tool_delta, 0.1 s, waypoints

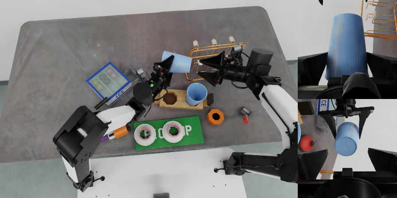R 187 577 334, -93 19 30, -17 -98 8, 82. L 81 598 366, 59 -9 80, 13 99 1, 75. Camera 796, -1 94 35, 100 1 0

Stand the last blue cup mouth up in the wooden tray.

R501500500501500500501 L503513493479493536483
